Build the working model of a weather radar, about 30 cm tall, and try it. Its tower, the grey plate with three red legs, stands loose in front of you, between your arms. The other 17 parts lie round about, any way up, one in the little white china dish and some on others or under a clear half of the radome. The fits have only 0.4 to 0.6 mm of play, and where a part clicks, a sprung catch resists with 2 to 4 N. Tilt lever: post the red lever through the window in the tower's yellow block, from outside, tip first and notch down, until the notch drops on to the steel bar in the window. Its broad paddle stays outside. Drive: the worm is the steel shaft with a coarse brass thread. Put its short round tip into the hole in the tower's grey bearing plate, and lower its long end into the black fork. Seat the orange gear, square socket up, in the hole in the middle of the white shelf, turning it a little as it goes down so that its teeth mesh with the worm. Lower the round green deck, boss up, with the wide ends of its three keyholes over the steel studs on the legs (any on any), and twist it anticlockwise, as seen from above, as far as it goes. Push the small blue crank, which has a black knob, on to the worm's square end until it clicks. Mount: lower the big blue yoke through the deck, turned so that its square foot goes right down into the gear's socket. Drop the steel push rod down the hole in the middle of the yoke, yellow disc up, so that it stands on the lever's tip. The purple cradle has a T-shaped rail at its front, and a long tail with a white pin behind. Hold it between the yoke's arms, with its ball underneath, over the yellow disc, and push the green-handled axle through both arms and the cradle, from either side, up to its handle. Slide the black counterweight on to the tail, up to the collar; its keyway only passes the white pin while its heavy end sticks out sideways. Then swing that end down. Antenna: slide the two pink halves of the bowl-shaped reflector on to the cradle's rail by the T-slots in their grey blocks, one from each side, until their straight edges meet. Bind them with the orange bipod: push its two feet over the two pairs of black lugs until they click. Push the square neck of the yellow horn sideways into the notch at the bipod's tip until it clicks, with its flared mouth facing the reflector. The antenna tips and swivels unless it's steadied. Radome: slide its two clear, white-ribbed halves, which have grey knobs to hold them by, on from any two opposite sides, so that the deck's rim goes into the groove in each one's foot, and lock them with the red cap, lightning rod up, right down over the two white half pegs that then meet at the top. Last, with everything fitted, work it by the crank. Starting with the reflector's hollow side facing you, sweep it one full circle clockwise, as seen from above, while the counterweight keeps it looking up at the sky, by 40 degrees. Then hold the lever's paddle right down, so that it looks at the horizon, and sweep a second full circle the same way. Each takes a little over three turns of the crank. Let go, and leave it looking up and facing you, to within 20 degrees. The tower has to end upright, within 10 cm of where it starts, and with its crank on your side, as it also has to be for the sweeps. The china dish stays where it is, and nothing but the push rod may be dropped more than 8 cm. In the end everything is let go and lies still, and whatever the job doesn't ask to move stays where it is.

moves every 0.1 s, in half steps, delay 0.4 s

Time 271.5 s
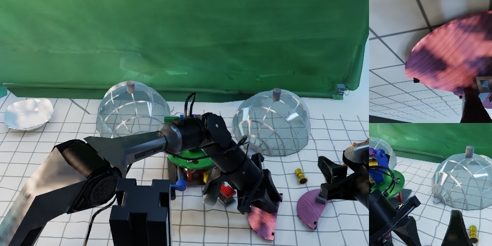C540 R570628380471526592595500530043 L551669385565574483531495595021

L488442509502500500490
L477408513506496498490
L463382518510494495490
L445370521516494495490
L431374520522496495490
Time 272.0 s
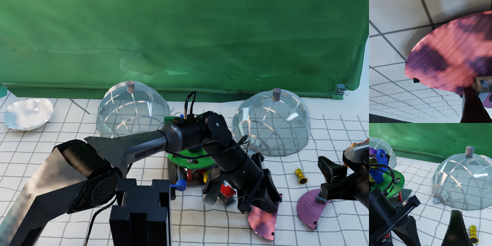C540 R570628380471526592595500530043 L550667384563575482531497595021

L427396514534506496490
L428416510544516498490
R505492512502504500500 L436440507560532499490
R511486521504506498500 L442454507570540500490
R527468547506518496492 L444462507578546502490
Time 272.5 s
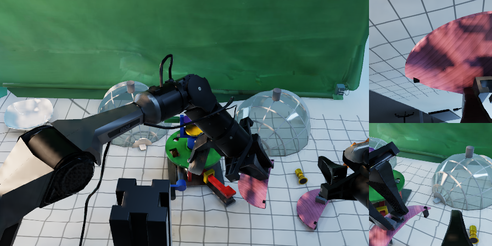C540 R570628380471526592595500530043 L542644388566574490528487595021

R542456568506526492492 L444466507580548504490
R543448588500536496491 L442466505583550508490
R539446600492542500494 L440468505583550510490
R499456594483536511493 L440470501583550512490
R463466584475528519495 L440474501583550514490
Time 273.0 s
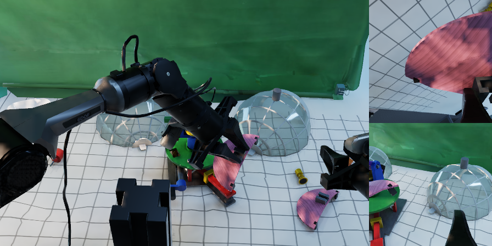C540 R572622385477521595597496524036 L528633387566575505552450569021

R425508550455518522500 L438476497581550518490
R405542523439514523500 L438476497581550520490
R383560490431500520500 L438480495581548524490
R366562469433490518500 L438482493581548524490
R357554448439478515500 L437484491580548528490
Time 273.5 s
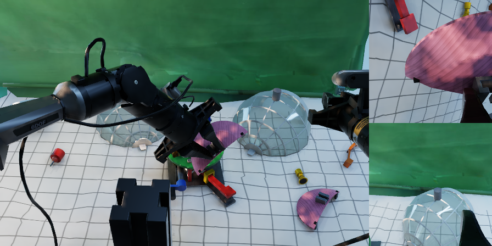C540 R569610404494529596600505504026 L516629385565574520573433513021

R358546434443474513500 L437486489580548530490
R364540421444468509500 L437488487578548532490
R367534411446466509500 L437490487578546532490
R374528401450462505500 L437494485578546534490
R380524392452460505500 L439496485578546536490
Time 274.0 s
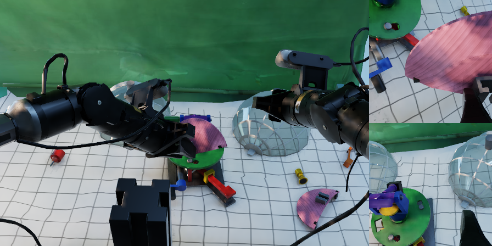C540 R542617399482563576598522505026 L503627382562570534577454455021

R398518397458462502500 L441498483576544538490
R415514404464464502500 L441498483576542540490
R440510425472472500500 L442500499574534540490
R457510442478478499500 L443500517572526540490
R476510463486486497500 L453494553568510530490
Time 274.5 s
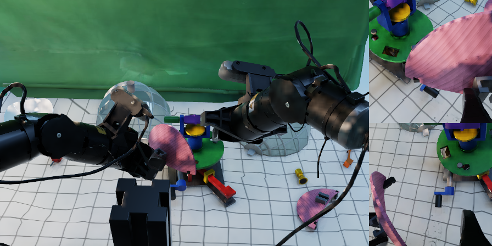C540 R517620381463580546593532520026 L490628377560565547559503420021

R487512479492492496500 L462486578563498521490
R493512486494494496500 L489476593558496503490
R495512490494496496500 L511474592550498493490
R495512490494496496500 L519478563534504490490
R495512490496496496500 L546492530521524481490
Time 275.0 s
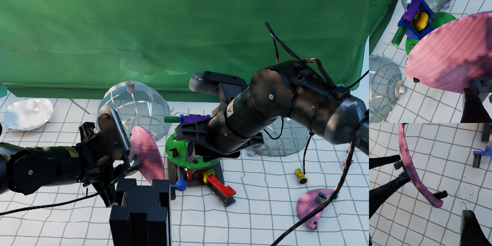C540 R509620371456584532589536527026 L480629381554554565539552424021

R498510492496496496500 L571506508513540475490
R498506494 L589532471494558470490
R500504496 L595552439478568471490
L577560414463568476490
L559562403457562482490
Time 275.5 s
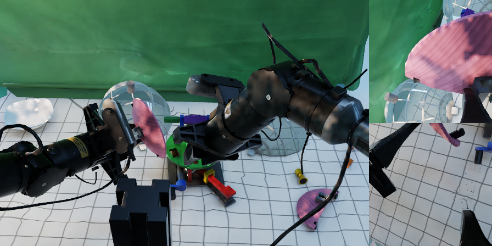C540 R508621371457585530589536527026 L484628395560534572539566436021

L536546418463546488490
L521532437471534492490
L508516462482518495490
L503506478490510497490
L501502488494504496490
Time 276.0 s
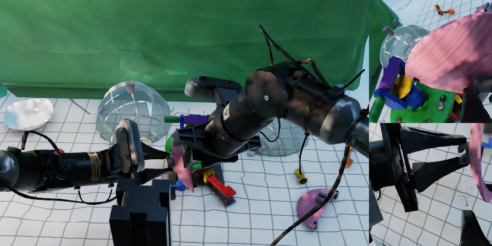C540 R508621370458586529590535528026 L498639382587535535516546413020

L501500490496504496490
L502498492
L502498492
L502500492
L502500494
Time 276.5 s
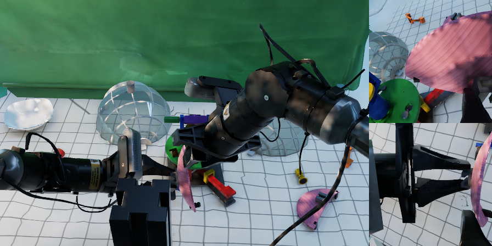C540 R508621370457586529589535528026 L499642378590536526511540409020

hold
hold
hold
R498506502
R496512506
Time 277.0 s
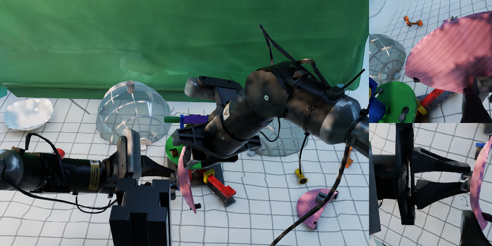C540 R508621370457586529589535528026 L500641377591535525510539408020

R490522509500500498500
R485530513
R481538517502502498500
R479544519
R483542517
R487538515
R493528512
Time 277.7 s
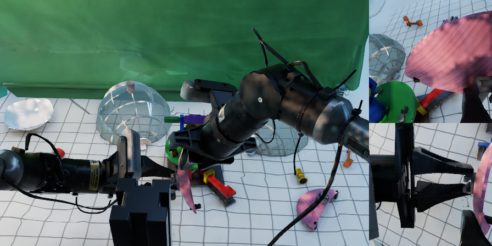C540 R506625371458586528589535528026 L500641377591535524510539408020

R497522510
R500516508
R502512506
R502508506
R502508504
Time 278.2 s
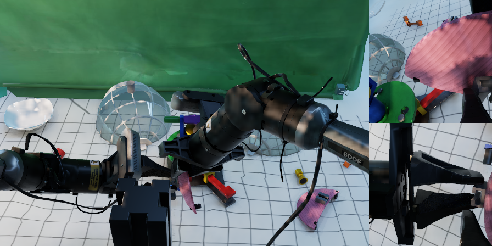C540 R503630373458586528590534528026 L500641377591535524510539408020

R502508504
R502508504
R500504504
R500502502
hold
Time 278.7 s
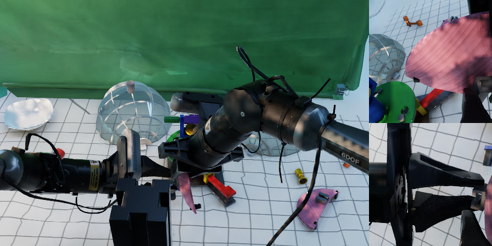C540 R503631373458586529590534528026 L500641377591535524510539408020

hold
R500500500500500498475
R500500500500500498475
R500500500500500500489
hold
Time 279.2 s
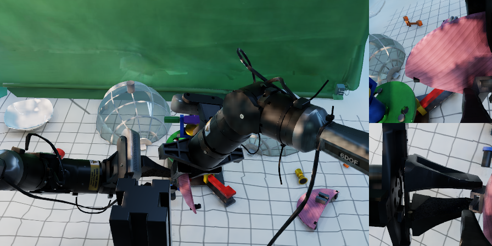C540 R503632374459586529590534527026 L500641377591535524510539408020

hold
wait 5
L500500502500500500514
L500500502500500500512
L500500500500500500508
hold
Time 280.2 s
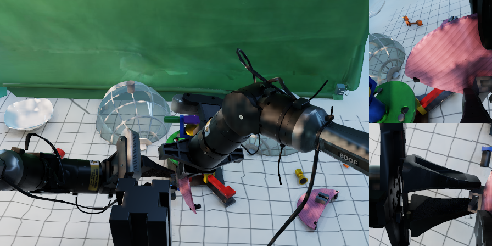C540 R503632374459586529590533527003 L499641377591535524510539408020

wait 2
L494498500
L488496499
L472488494
L457480488
L447476483
L443476479
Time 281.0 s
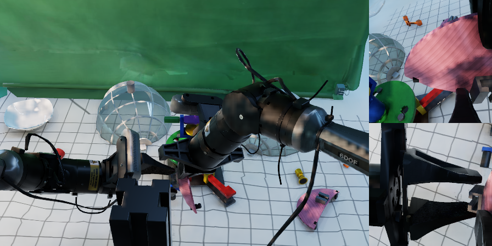C540 R503632374459586529590533528003 L499642377590535524510538408032

L453480479
L463484480
L479492485
L489496491
L496496494
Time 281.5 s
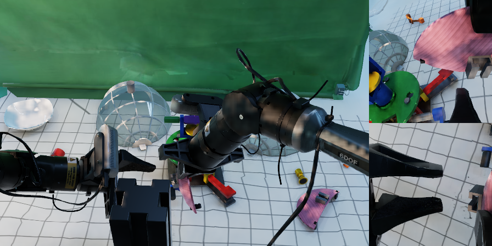C540 R503632374459586529590533528003 L489638375590535525510539408032

L498496496
L498496498
L498496498
hold
hold
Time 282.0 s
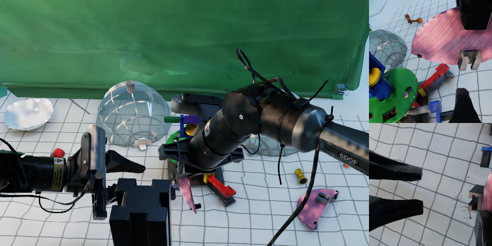C540 R503632374459586529590533528003 L486637374591535524510538408032

hold
hold
hold
R504504502494506502498 L502500506494494498500
R508506506488514505498 L505498512488490495500
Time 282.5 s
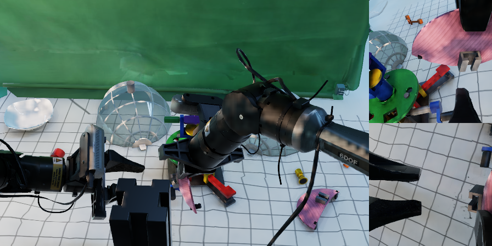C540 R503632374459586529590533528003 L486636374591534524510539408032

R510514507476526509498 L508494528471480488500
R517522511467538514498 L510492544459472480500
R521526513455550520498 L511490561444462471500
R523526517449560525498 L512490573436458465500
R523526517445564527498 L510490580430456462500
R521524517443564527498 L510492580428456460500
R521522517442564529498 L508496578428456458500
